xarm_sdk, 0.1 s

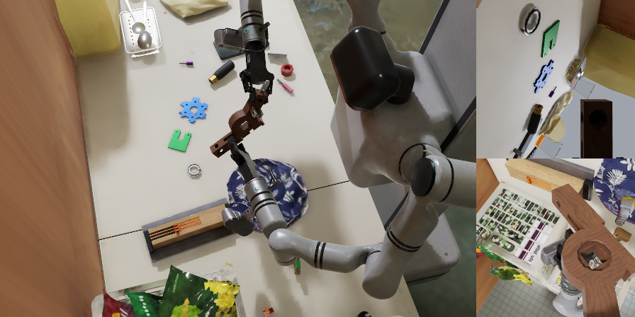R 236 -162 277, 13 96 -23, -87 0 -50, 30. L 303 -99 166, 13 -97 -22, 51 -13 85, 39. Camera 436 542 1385, -9 -44 -89, -98 21 0
right.set_servo_cartesian([235.5, -161.9, 277.3, -114.4, 56.6, -28.5])
right.set_gripper_position(397)
left.set_servo_cartesian([303.0, -98.9, 165.9, 104.6, 28.2, 14.5])
left.set_gripper_position(518)

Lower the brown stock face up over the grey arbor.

right.set_servo_cartesian([235.6, -162.0, 277.2, -114.3, 56.5, -28.4])
right.set_gripper_position(0)
left.set_servo_cartesian([304.3, -108.4, 164.2, 104.7, 28.0, 14.5])
